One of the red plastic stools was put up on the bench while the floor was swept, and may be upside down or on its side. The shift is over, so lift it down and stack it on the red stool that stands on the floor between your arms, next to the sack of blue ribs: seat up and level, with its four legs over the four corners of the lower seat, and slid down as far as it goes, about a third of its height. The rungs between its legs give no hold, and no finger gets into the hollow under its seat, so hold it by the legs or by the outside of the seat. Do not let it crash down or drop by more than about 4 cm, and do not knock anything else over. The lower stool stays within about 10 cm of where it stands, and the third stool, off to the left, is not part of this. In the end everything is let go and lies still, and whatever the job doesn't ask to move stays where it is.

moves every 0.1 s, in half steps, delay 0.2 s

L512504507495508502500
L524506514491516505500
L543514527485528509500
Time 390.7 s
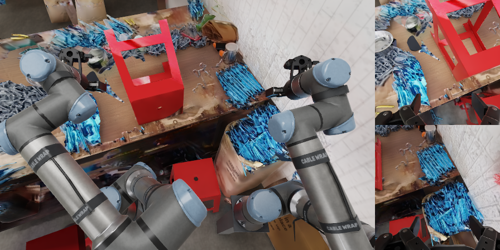C559 R600666384503589546600497500088 L414661386498587549600504498087

L556518536481536514500
L571524547478544517500
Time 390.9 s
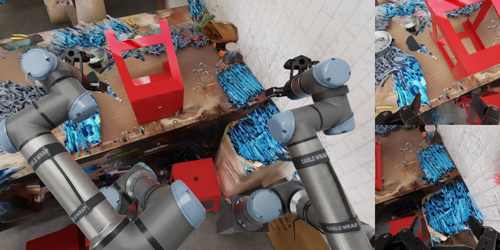C559 R600666384503589546600497500088 L416662387499588548600504494087

L581530555477548519500
L590534559475552518500
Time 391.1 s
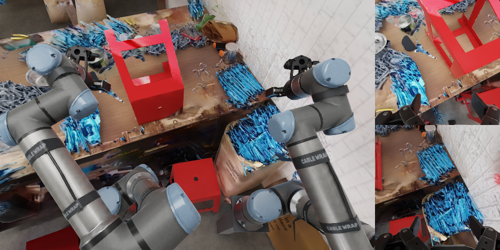C559 R600666384503589546600497500088 L419663388500589545599506488087

L595538563475552520500
L599540565475554520500
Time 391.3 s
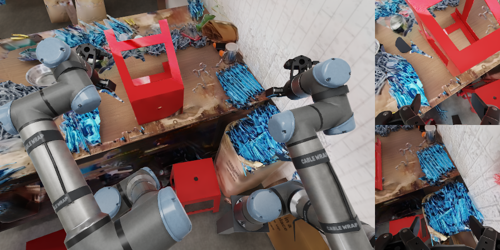C559 R600666384503589546600497500088 L424665392501592539597510476087

L600540563475554520500
L600538563476554522500
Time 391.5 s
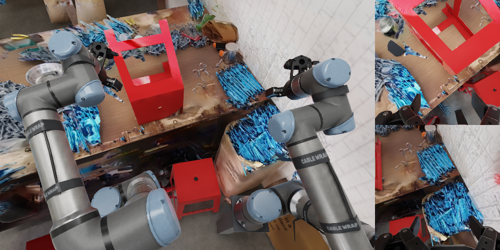C559 R600666384503589546600497500088 L429667395501594535594511467087

L600534563476554522500
L598530562476552522500
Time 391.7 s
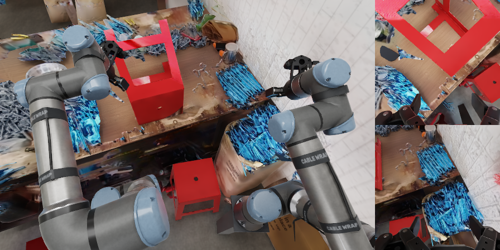C559 R600666384503589546600497500088 L435669399501595530589513457087

L598528562473552523500
L596526561475552524500
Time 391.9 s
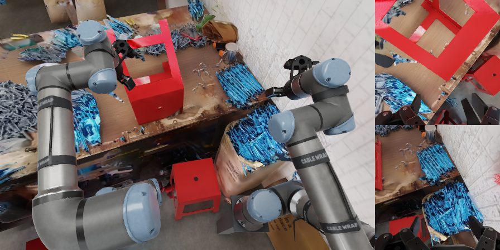C559 R600666384503589546600497500088 L440671403500597525583514446087

L596524561475552524500
L596526561474552526500
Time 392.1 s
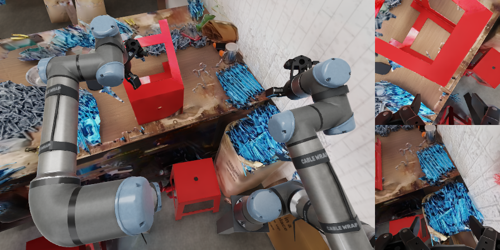C559 R600666384503589546600497500088 L446673406498598520576515437087

L597528559474552526500
L596534557474552526500
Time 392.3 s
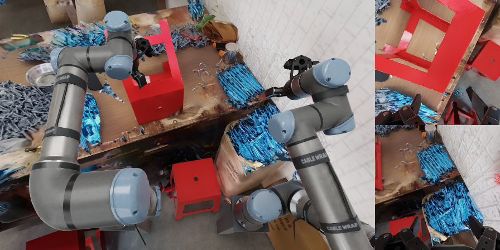C559 R600666384503589546600497500088 L452675410495599515568515428087

L594540554476550527500
L586548549479546524500
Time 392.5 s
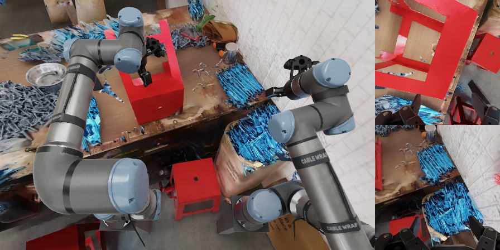C559 R600666384503589546600497500088 L458676413491599511559514421087

L579558546480544522500
L557566534484534517500
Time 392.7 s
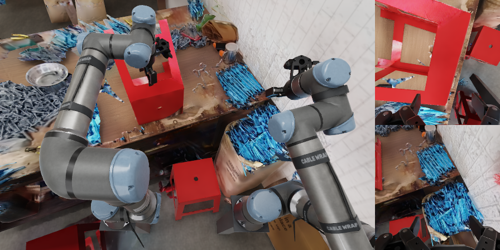C559 R600666384503589546600497500088 L463678417486599507550513414087

L541572528488526514500
L524558516492518510500
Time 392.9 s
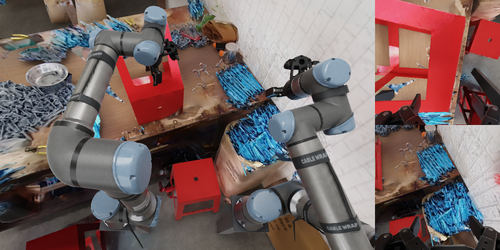C559 R600666384503589546600497500088 L469683420481598504539511409087

L512540512496510505500
L507526505497506503500
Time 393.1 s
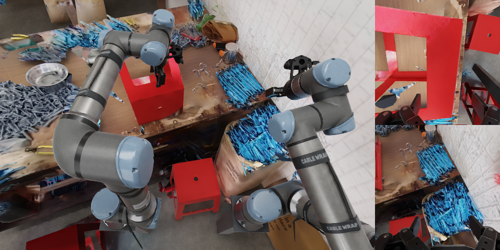C559 R600666384503589546600497500088 L471686421479598502535510407087

L503514503
L502508501
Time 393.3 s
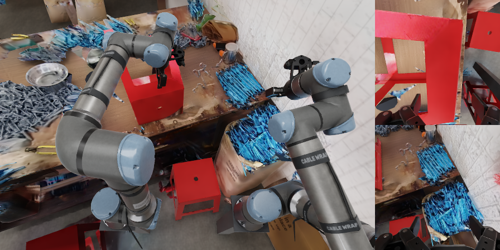C559 R600666384503589546600497500088 L472689422478597502532509406087

L502504501
hold
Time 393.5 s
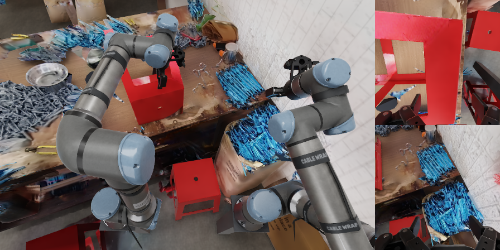C559 R600666384503589546600497500088 L472689422478597501532509406087

hold
hold
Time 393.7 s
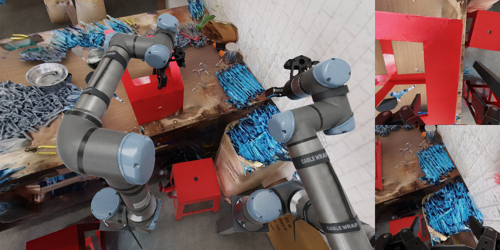C559 R600666384503589546600497500088 L472690422477597501532509406087

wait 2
L495516502
L491536505
L487560505
L481578505
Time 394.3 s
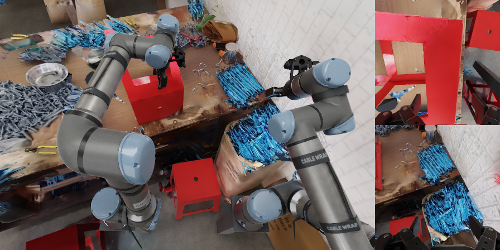C559 R600666384503589546600497500088 L472690422477597501531509405087

L480584502
L478586502
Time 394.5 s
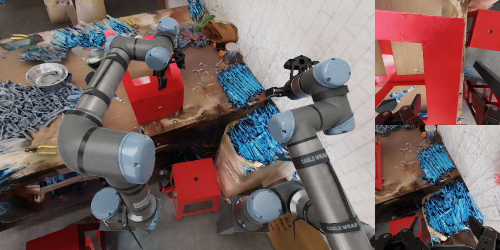C559 R600666384503589546600497500088 L471695423477597501531509405087

L480578501
L482568501
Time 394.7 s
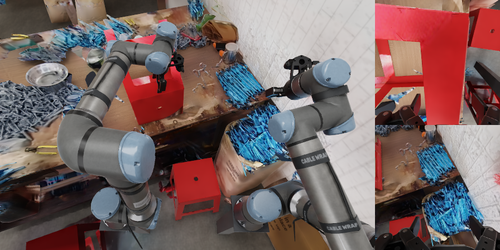C559 R600666384503589546600497500088 L470698423477597501531509405087

L487554501
L488544502
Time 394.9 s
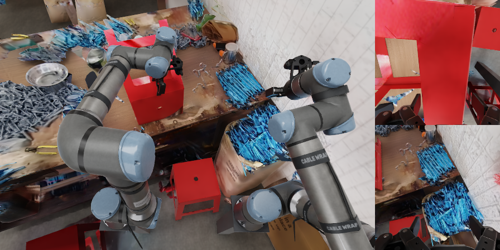C559 R600666384503589546600497500088 L469703423477597501531509405087

L491530501
L494518500
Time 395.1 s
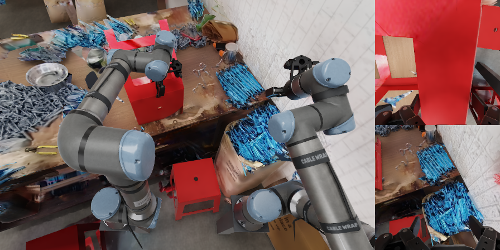C559 R600666384503589546600497500088 L468707423477597501531509405087

L496510500500500500460
L498506499500500500460
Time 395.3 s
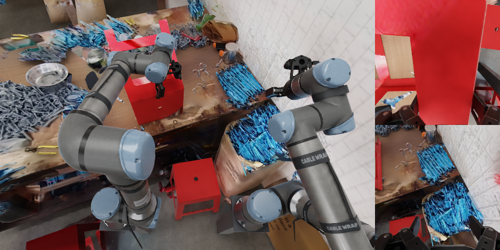C559 R600666384503589546600497500088 L468709423477597501531509405087

L498502499500500500460
hold
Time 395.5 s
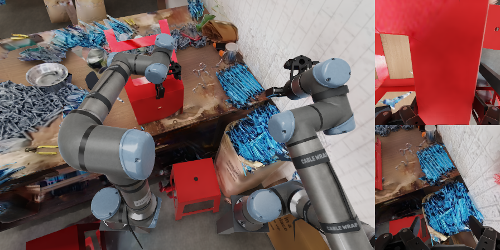C559 R600666384503589546600497500088 L468709423477597501531509405087

L498500499500500500460
L498500499500500500460
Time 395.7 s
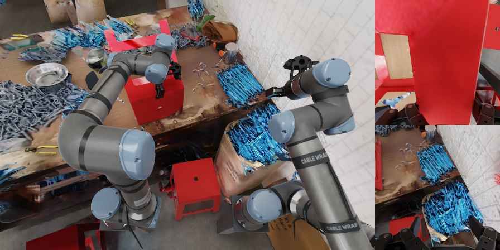C559 R600666384503589546600497500088 L468710423477597501531509405076

L498500499500500500460
L498500499500500500460
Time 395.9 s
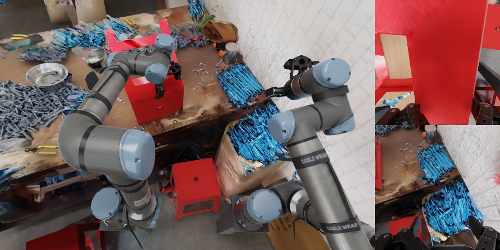C559 R600666384503589546600497500088 L468710423477597502531509405075

hold
hold
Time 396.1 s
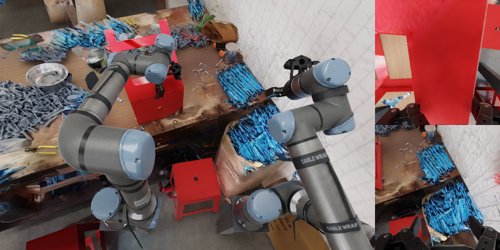C559 R600666384503589546600497500088 L468710423477597502531509405075

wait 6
L499476497
L499452497498498499490
L503416488494494498490
L508386482491490496490
L516360466485484494490
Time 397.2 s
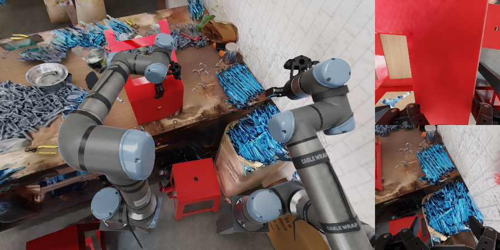C559 R600666384503589546600497500088 L467708422477597501531508405075

L521344450478478491490
L528336432471472486490
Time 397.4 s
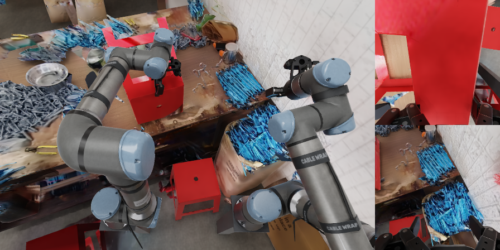C559 R600666384503589546600497500088 L468702422478598499533506406075

L534334417466466484490
L539338406463462480490
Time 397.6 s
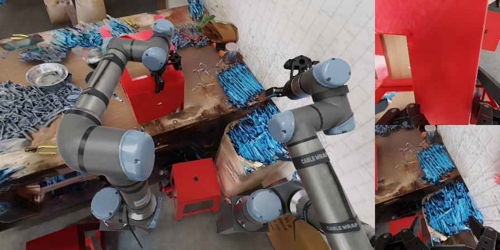C559 R600666384503589546600497500088 L469694419480598494537501407075

L543340397462460478490
L548344390462458476490
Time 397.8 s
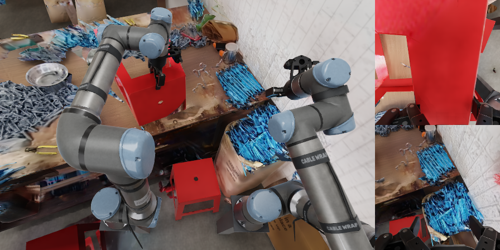C559 R600666384503589546600497500088 L471684415484598486543494410075

L551346387462456476490
L554350386463456474490
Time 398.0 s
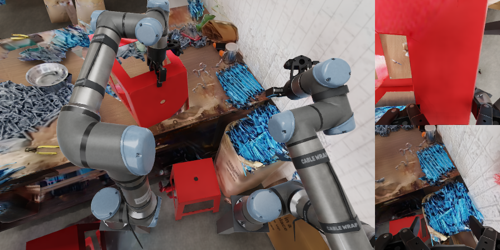C559 R600666384503589546600497500088 L473675409490597477550485414075

L556354385464456472490
L561362389465456468490
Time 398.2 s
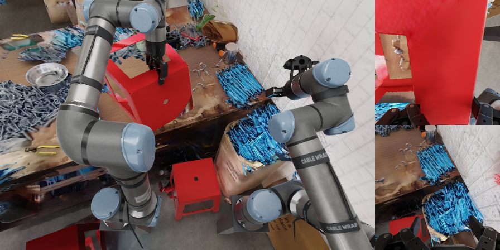C559 R600666384503589546600497500088 L476666402497595468556475421075

L563370394466456467490
L566384404465456464490
